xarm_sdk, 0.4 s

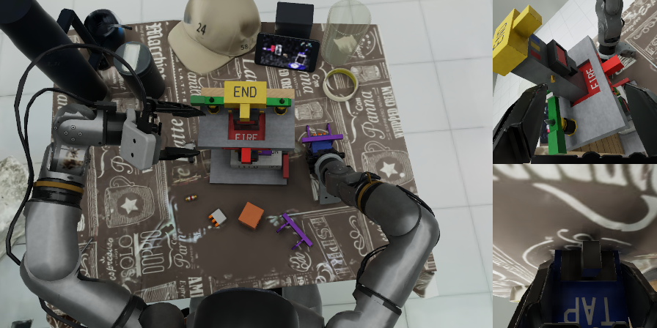R 377 -152 12, 60 7 -79, -13 99 0, 44. L 309 93 320, 9 -92 -39, -76 19 -62, 59. Camera 103 1 873, 27 2 -96, 1 -100 -2
right.set_servo_cartesian([376.6, -151.8, 12.1, -179.7, 37.4, -172.7])
right.set_gripper_position(459)
left.set_servo_cartesian([308.9, 93.4, 319.6, -121.8, -43.1, -151.5])
left.set_gripper_position(611)

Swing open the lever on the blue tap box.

right.set_servo_cartesian([373.0, -147.8, 42.2, -182.1, 37.6, -170.5])
right.set_gripper_position(0)
left.set_servo_cartesian([287.6, 67.3, 295.3, -131.0, -44.0, -153.7])
left.set_gripper_position(0)
